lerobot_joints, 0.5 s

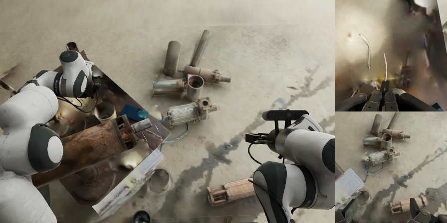R joints -2 -64 -10 -163 -6 127 -6, 348 -364 390, 47 1 -88, -2 -100 -2, 89. L joints 16 36 -15 -98 15 136 -39, 691 348 109, 8 4 -100, 52 -85 0, 4. Camera 71 -13 1158, 44 -3 -90, -3 -100 1
{"right_j1.pos": -1.7, "right_j2.pos": -63.8, "right_j3.pos": -10.4, "right_j4.pos": -163.4, "right_j5.pos": -5.7, "right_j6.pos": 127.4, "right_j7.pos": -5.6, "right_grip.pos": 99, "left_j1.pos": 16.0, "left_j2.pos": 35.8, "left_j3.pos": -14.9, "left_j4.pos": -98.1, "left_j5.pos": 15.3, "left_j6.pos": 136.4, "left_j7.pos": -38.7, "left_grip.pos": 4}

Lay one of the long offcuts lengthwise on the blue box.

{"right_j1.pos": -1.7, "right_j2.pos": -63.8, "right_j3.pos": -10.4, "right_j4.pos": -163.4, "right_j5.pos": -5.7, "right_j6.pos": 127.4, "right_j7.pos": -5.6, "right_grip.pos": 99, "left_j1.pos": 9.4, "left_j2.pos": 31.2, "left_j3.pos": -14.6, "left_j4.pos": -102.8, "left_j5.pos": 15.4, "left_j6.pos": 135.6, "left_j7.pos": -52.6, "left_grip.pos": 0}
